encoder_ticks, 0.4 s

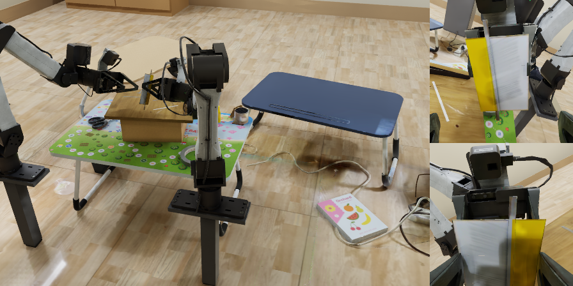R joints 20 90 29 66 -65 31, 262 -52 503, 8 100 4, 89 -5 -45, 60. L joints -24 89 40 32 68 -7, 260 26 493, -4 -99 -11, -92 0 39, 94. Camera -837 -553 1037, 82 22 -53, 26 -97 0
2277,3075,2375,2804,1307,2403,60,1776,3056,2503,2412,2820,1963,94

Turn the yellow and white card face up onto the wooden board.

2289,3059,2389,2827,1318,2405,54,1770,3066,2506,2431,2834,1958,93
